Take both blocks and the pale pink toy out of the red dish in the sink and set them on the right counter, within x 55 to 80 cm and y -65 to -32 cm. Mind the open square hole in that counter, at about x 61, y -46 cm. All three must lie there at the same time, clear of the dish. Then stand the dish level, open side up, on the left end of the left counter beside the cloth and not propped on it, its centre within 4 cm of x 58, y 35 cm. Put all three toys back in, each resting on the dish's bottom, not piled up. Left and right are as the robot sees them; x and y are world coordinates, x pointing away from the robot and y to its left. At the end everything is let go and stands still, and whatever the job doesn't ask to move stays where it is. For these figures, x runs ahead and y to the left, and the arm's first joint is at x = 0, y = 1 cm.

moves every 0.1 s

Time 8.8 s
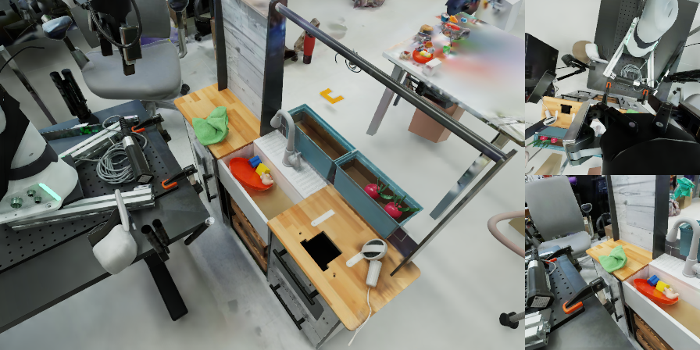C553 R422606400482597483430500571086e328524360

R510510505501500500500
R520519509502501499500
R533539516505502498500
R541556521507503498500
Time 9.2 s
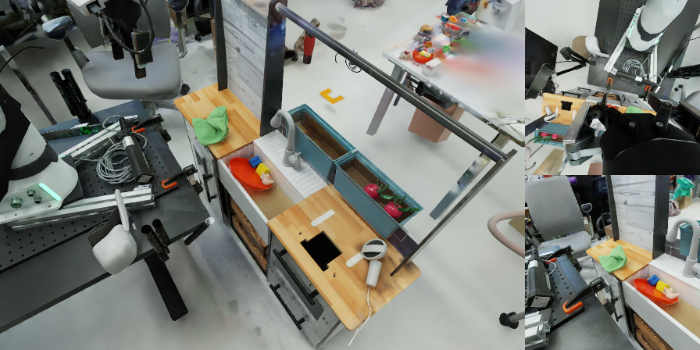C553 R428611403485598485430500572086e333522362

R544571524509504499493
R544579526509505499493
R544581526510504499492
R543581527510503499500
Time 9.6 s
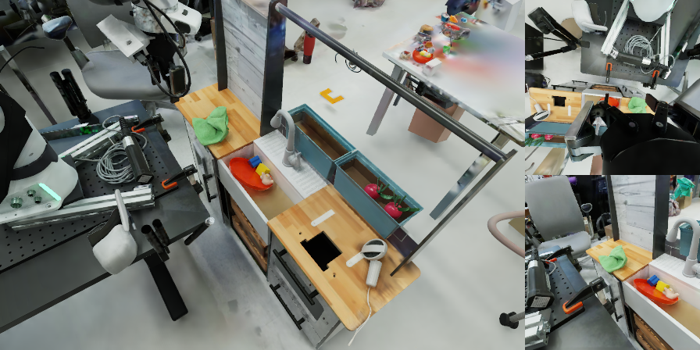C553 R441634411488599496434495575077e349518371

R543580526510503499495
R543579526510503498500
R544578525510503498495
R546578525510503498500
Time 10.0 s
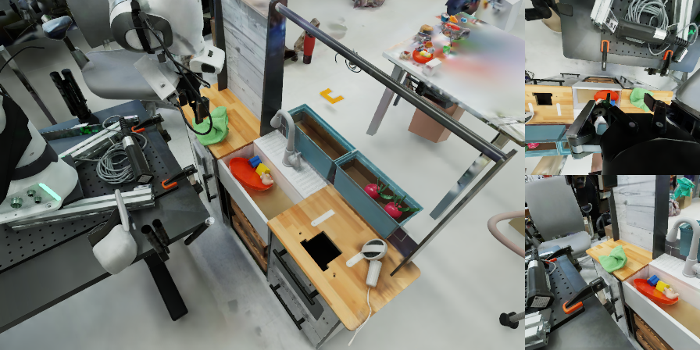C553 R452657418490599508437487577071e371519383

R549577525509503498495
R551579525509503497500
R552580526508503497494
R551581527509503497500
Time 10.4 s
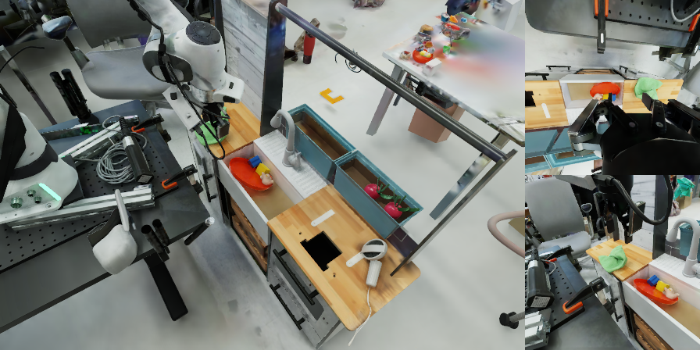C553 R464679426493598518441481579065e392529396

R551582526509504497495
R552582525510504497500
R553582525511504497495
R554581527512505497500
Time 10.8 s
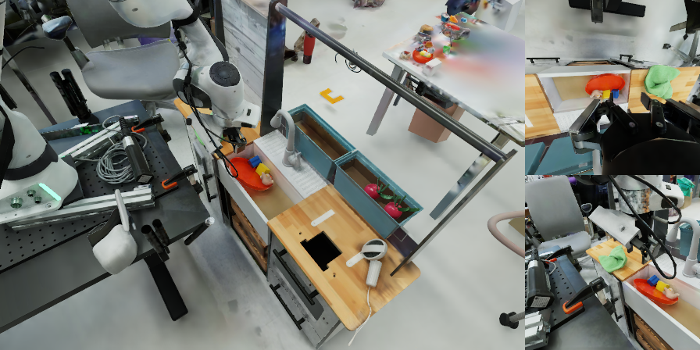C553 R475702433496596527444475579059e413547402

R553579527511505496494
R551577527511505496500
R541564523509504496500
R531551519508504496500
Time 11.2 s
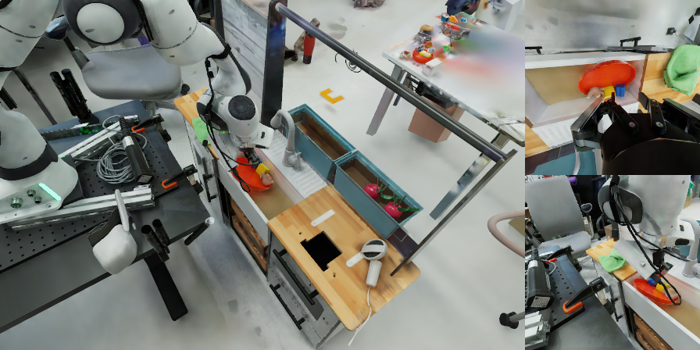C553 R486723439499593535448469579055e427566400

R519534514506502497500
R509520510505501497500
R506508507503501497500
R505501504502501498500
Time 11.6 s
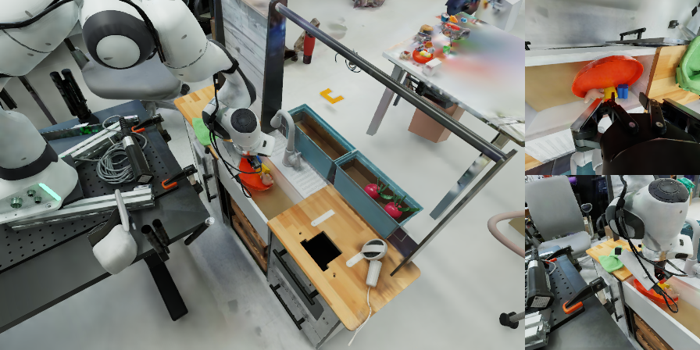C553 R488730442500592539449467579055e431575399

R505498503
R505498502
R504498501
R503499501
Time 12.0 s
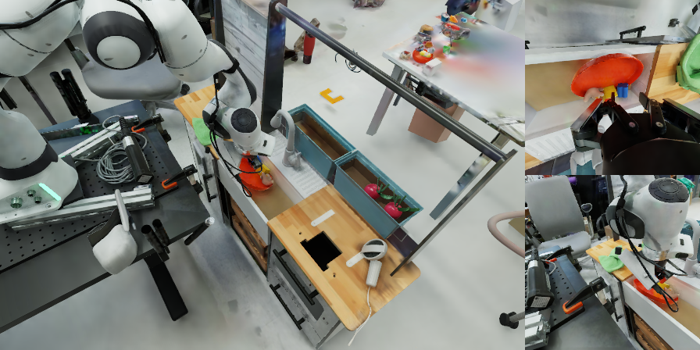C553 R488730442501592539449467579055e431575399

R503499501
hold
hold
hold
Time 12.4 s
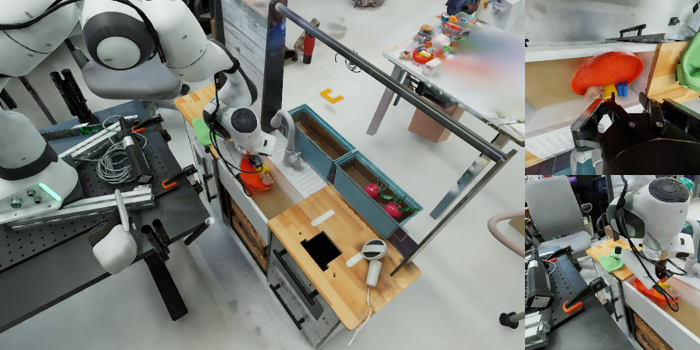C553 R489730442502592540449467579055e431575398

hold
hold
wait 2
R505513507499499498500
R511526514497499497500
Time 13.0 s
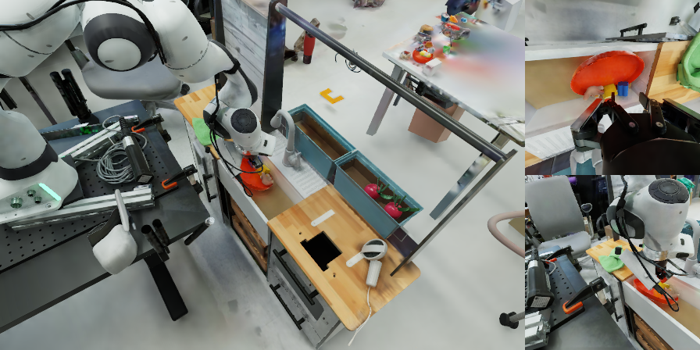C553 R490731443502592540448467579055e431577399

R511538519497499497500
R508546522497499498500
R504543518497499499500
R502535513
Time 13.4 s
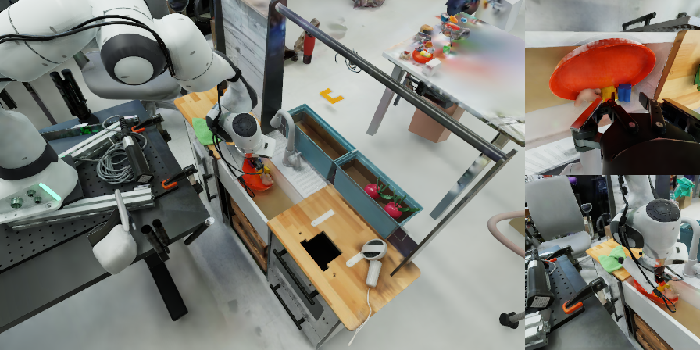C553 R490741448504592539447469579055e432587402

R502525508
R503516505
R502509504
R500505503
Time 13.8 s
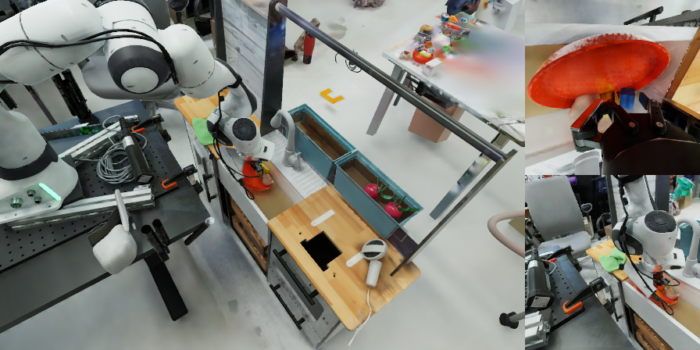C553 R490747450504592539447469579055e432592404

R499503503
R499501502
hold
hold
hold
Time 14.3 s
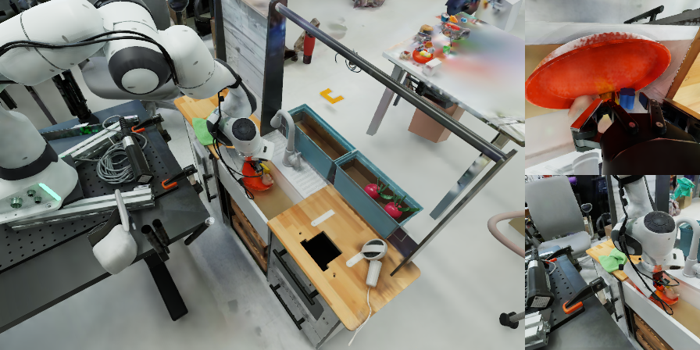C553 R490747450504592538447469579055e432593404

hold
R499501501498500500460
R499501501498501500460
R499501500499501501460
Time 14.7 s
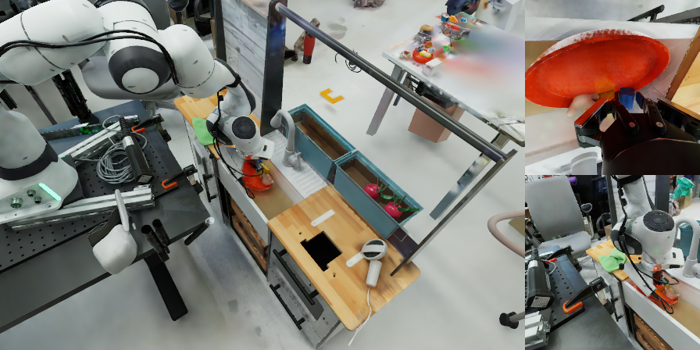C553 R490747451504593538446470579038e432593404

R499501499499501501460
R500501497499500501465
R500500497500500500465
R500500499500500500465
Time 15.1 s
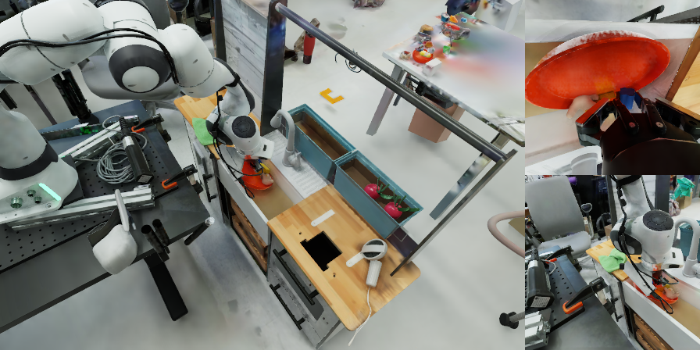C553 R490747450504593537447471580035e432593405

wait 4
R494487494
R489475489
R486460482
R483446478
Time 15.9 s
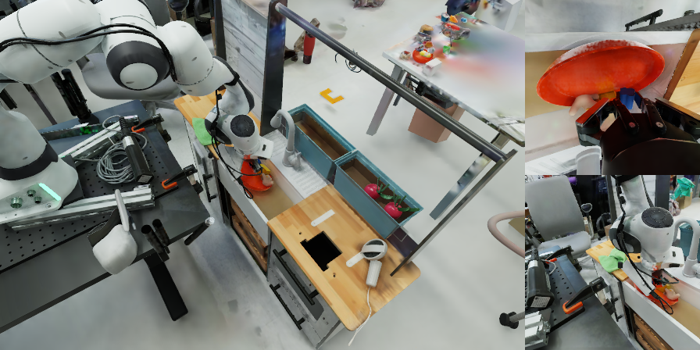C553 R489744448505593536448472581035e432589404

R491440479
R498438481
R497452488502497501490
R492468494502497502490
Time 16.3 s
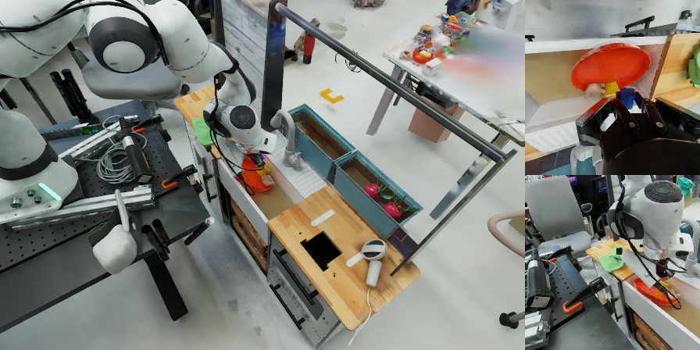C553 R492731443506593536448472581035e431578400

R488482497501497502490
R487491498501498502490
R488493499
R490493500
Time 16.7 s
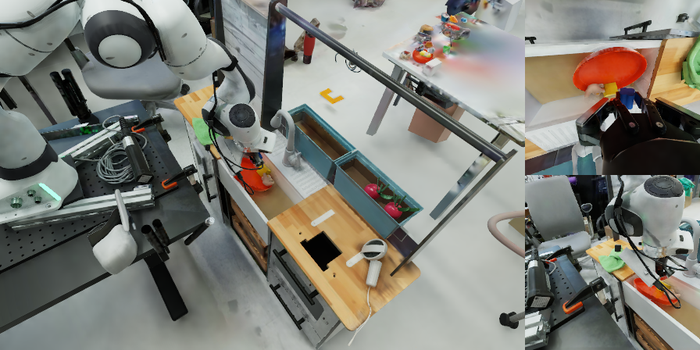C553 R490729442505593536448472581035e430575400

R493491500
R496492501
R498493501
R499496501
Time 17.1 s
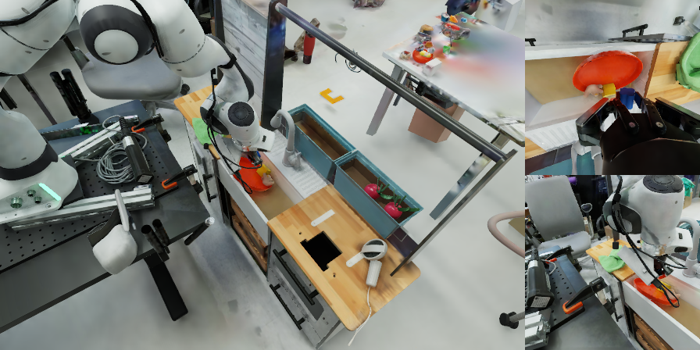C553 R489727442504593537448471580035e430573399

hold
hold
R501503501
R501503501
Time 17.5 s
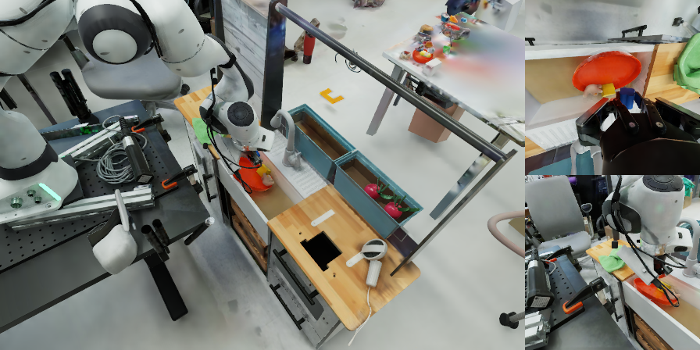C553 R489727442504593537447470579035e430572399

R502503501
R502503501
R502503500
R502503500
R502503500
R507500492498500498490
R512498483496500497490
R524494466492500495490
R534490452489500493490
R546486441486500491490
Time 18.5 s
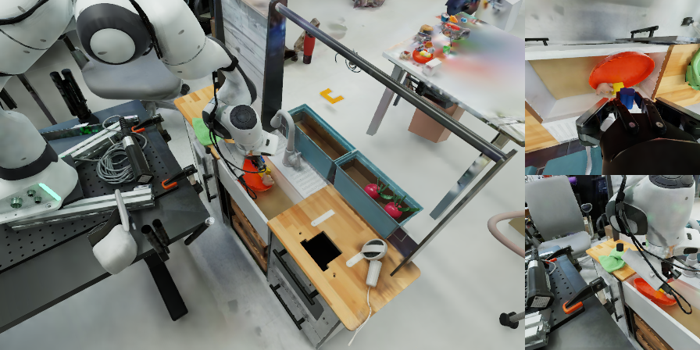C553 R495726432507594532446477581035e430572398

R553483438484500490490
R561482441483501489490
R566483445483502489490
R572484452483502489490
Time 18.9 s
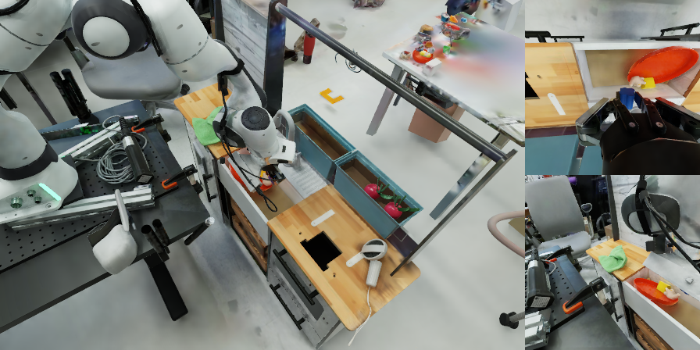C553 R512721412517597518444495582035e430573399

R577488456483502490490
R580491461484501490490
R582492465485501491490
R582496468485501491490
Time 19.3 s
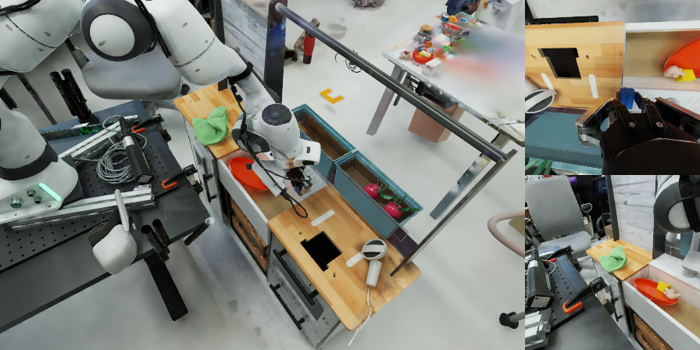C553 R533716398526596503444512582035e431580402

R583499470486501491490
R572511478487501492490
R561522486489500493490
R537527497492500494490
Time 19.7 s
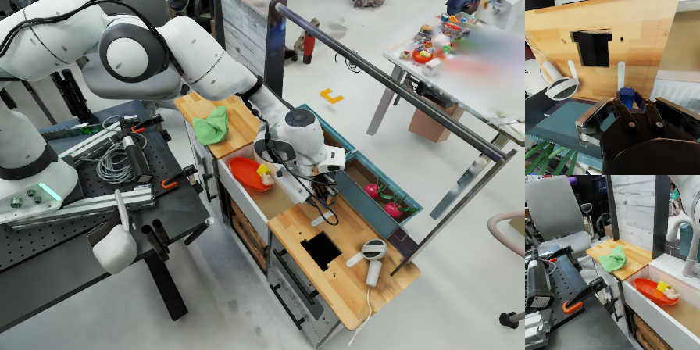C553 R551718388532594493446525581035e433594402

R518528504495500496490
R507522508497500497490
R505513507498500497490
R506505506499501496490
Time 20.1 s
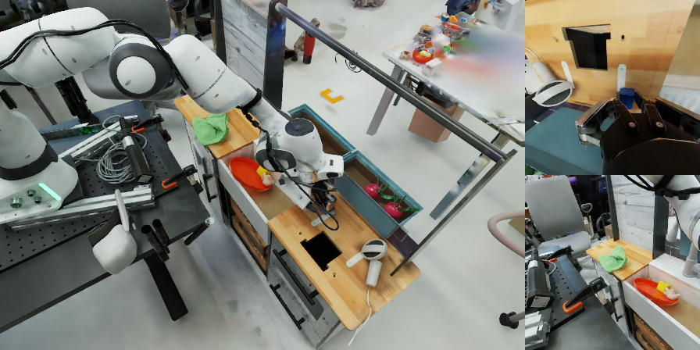C553 R551726387532594491445527579035e433603401

R504500506499501496490
R505499507499501497490
R504499507499501497490
R504499507499501497490
R504499507
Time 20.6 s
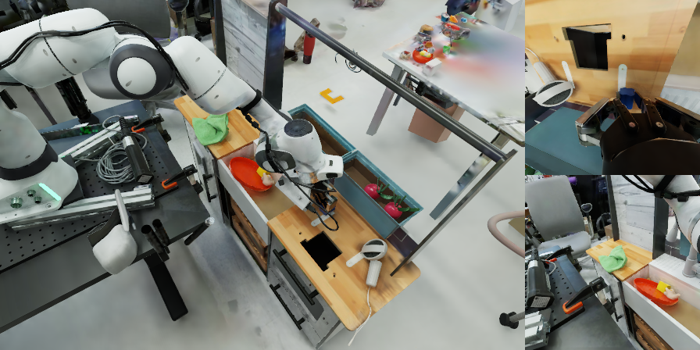C553 R551726387533594490446527579035e433604401

R504499507500501497520
R503499507500501497520
R503499507499501498520
R502499505499501499512
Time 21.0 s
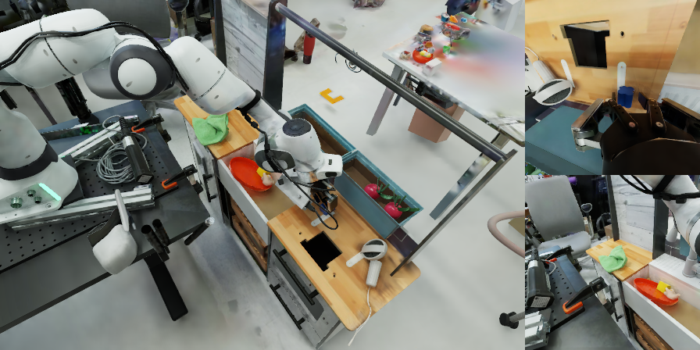C553 R552726389535593490447528580054e433604402

R501499503
R501498500
R501498498
R501499497
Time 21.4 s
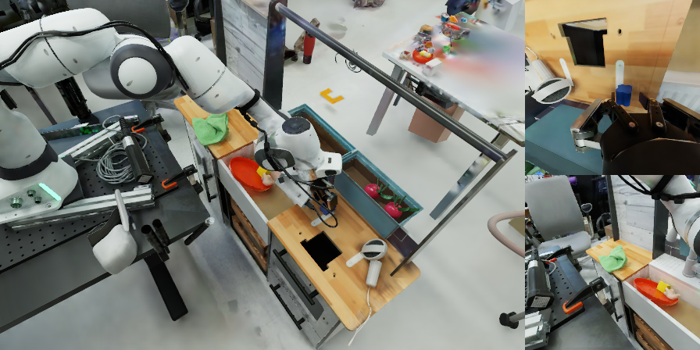C553 R552726389535593490447529580055e433604402

R500499498
hold
hold
hold
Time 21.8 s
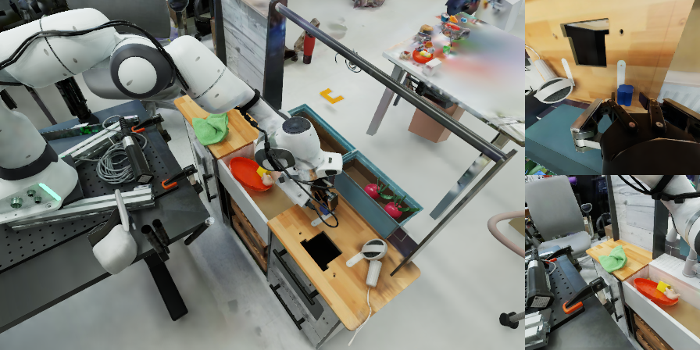C553 R552726389536593489447529580055e433604402

hold
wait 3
R487485500
R474470501
R463454507501499501500
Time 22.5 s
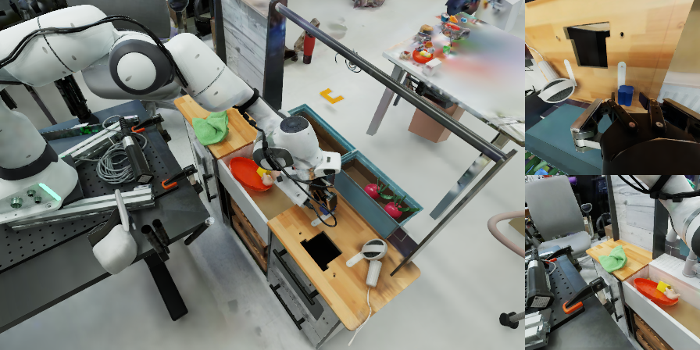C553 R551723388537592488448531580055e433600404

R454443515503499503500
R440457532506496506506
R427475546509495508506
R421497555511493510509
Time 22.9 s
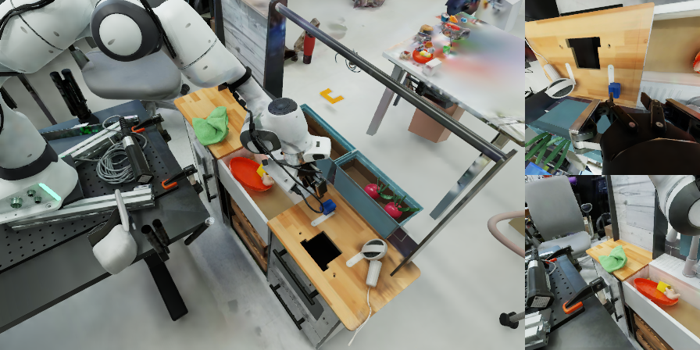C553 R539714396533594492447525581062e430584407

R422511558511493510505
R427516557511492509508
R433517555511492508505
R441516552511493507507
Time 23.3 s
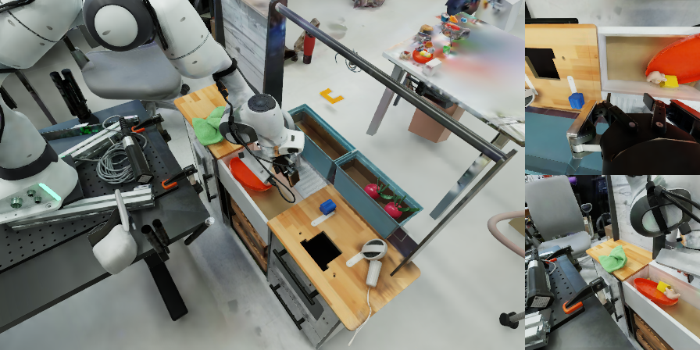C553 R518723414523597503441512580071e428577409

R448515549511493506500
R461514542510494504505
R472514535509494503500
R484512523506496501500
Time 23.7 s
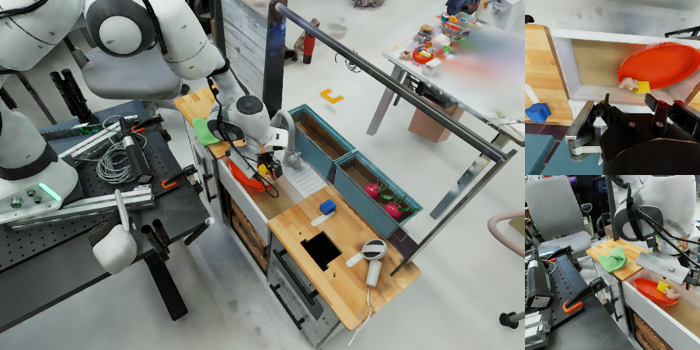C553 R505730426516598512437501578077e428578408

R492513513504497500500
R498508507503498499500
R502503505503498498500
R506499505503498498500
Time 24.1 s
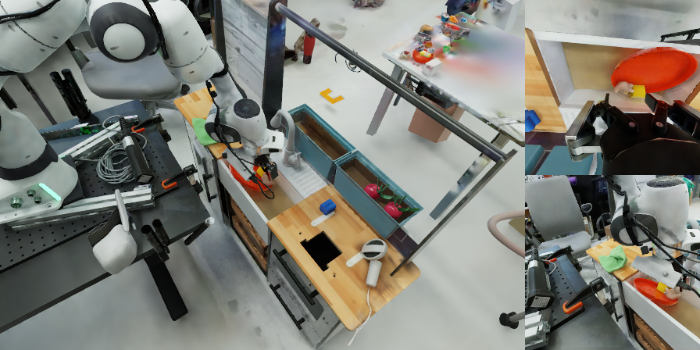C553 R502733428515598512437500577077e429580407

R507497505503498498500
R508496505503498498500
R507496506503498498500
R506497505502498498500
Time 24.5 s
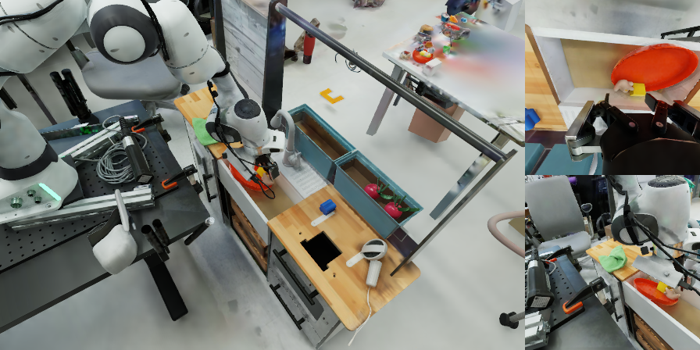C553 R503732428516598514436499577077e429580406

R504498503
R501500501
hold
hold
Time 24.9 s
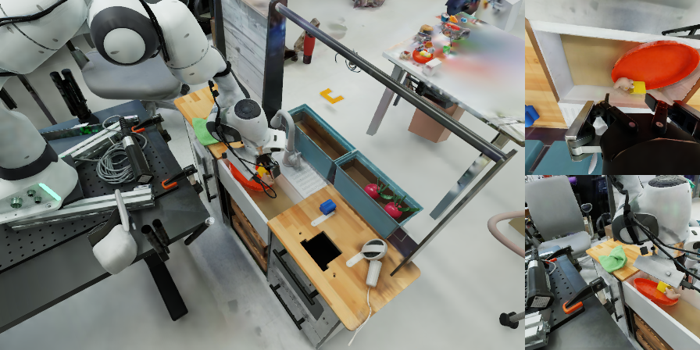C553 R504732429517597515435499576077e430580406

hold
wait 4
R506513503499498500500
R513526505499497499500
R514536507499497499500
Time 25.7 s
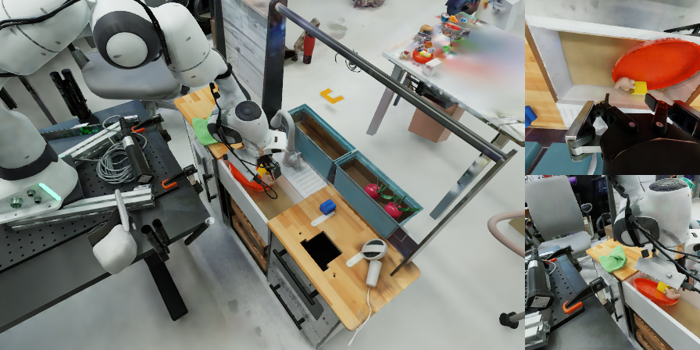C553 R505735429517597515435500576077e430583406

R512543507498497500500
R508539506498497500500
R505531505
R504521504
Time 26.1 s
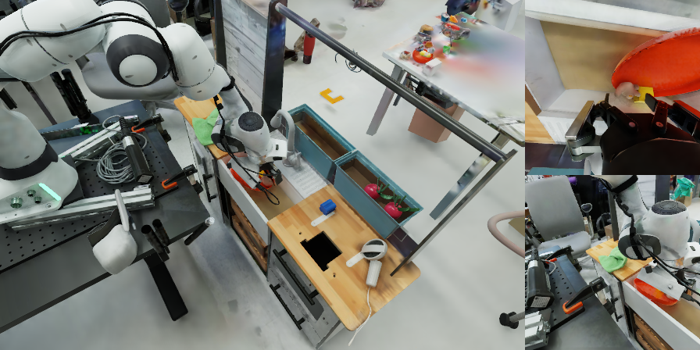C553 R506746431517597515434500575077e432593407

R504514503
R503508502
R501505501
R500503500
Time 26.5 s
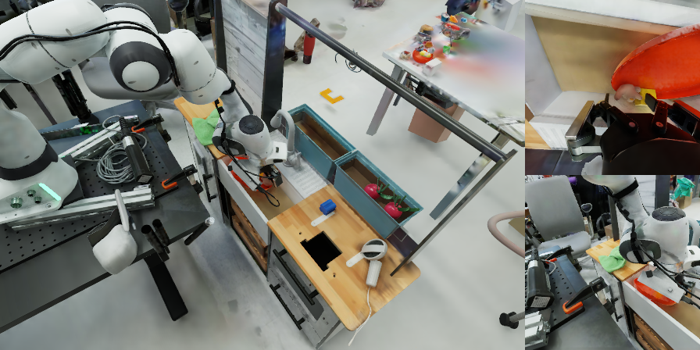C553 R507748431517597515434500575077e432596407

hold
hold
hold
hold
hold
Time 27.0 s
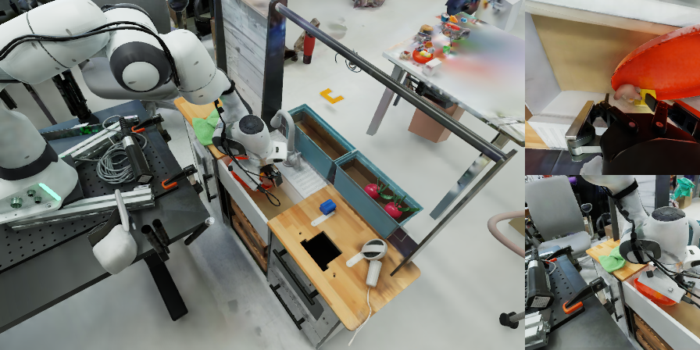C553 R507748431517597515432500574077e432596407

R500500500499501500460
R500500500499501500460
R500500500499501500460
R500500500500501500460
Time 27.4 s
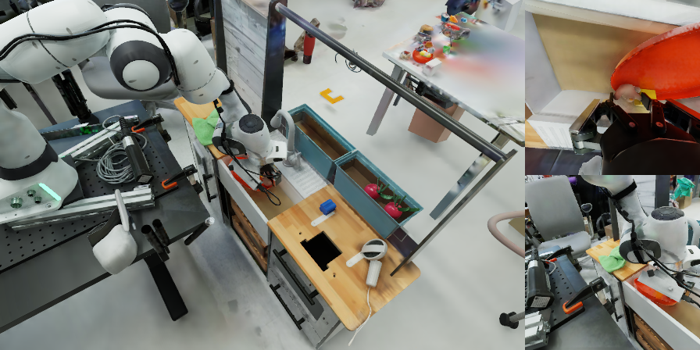C553 R507748431517597514432501574061e431597408

R500500499500501500460
R500500499500501500460
R500500499500501500460
hold
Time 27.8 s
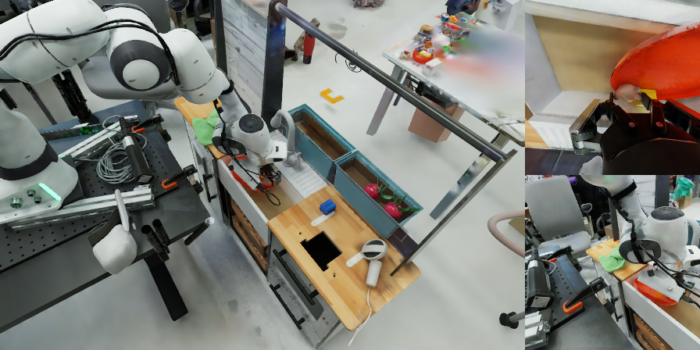C553 R507748431517597514433501574061e431596408

hold
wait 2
R492487496
R485473493
R479458491
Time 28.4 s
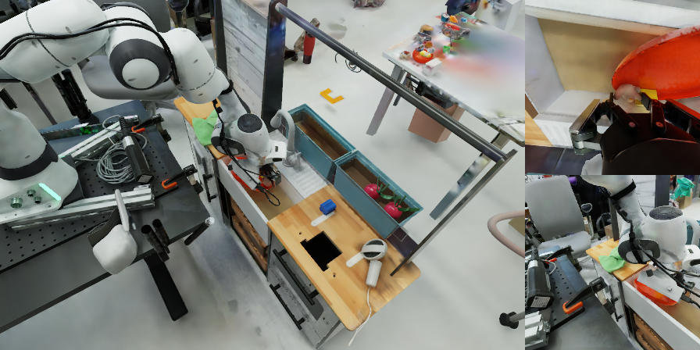C553 R507747430519597513434503575061e431594408

R475444491
R482437495502499503490
R489435496502499503490
R489451498502499503490
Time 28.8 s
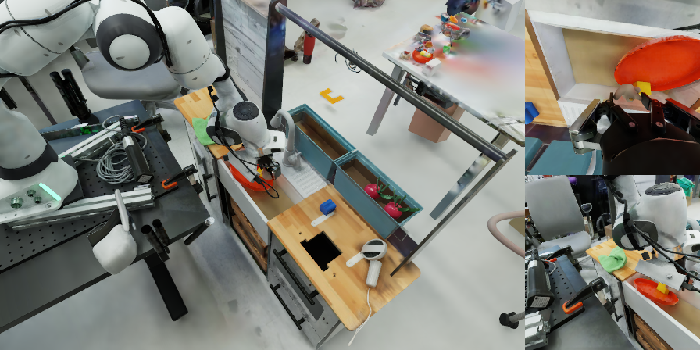C553 R507733429521597513434504575061e430583407

R486468497502499504490
R483483497502499505490
R484491496501499504490
R486494497501499504490
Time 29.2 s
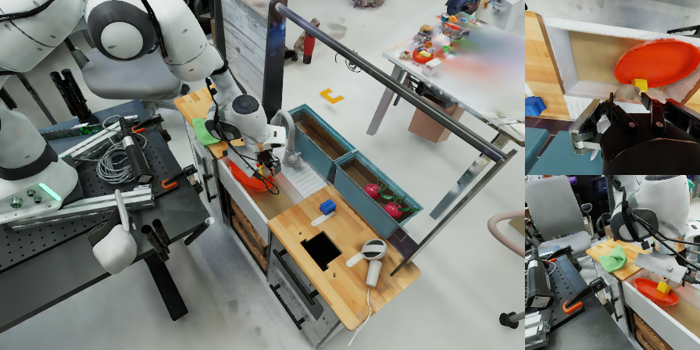C553 R505729428520597513434504575061e429578406

R488493499501499504490
R491492500502499503490
R495492500
R497494500
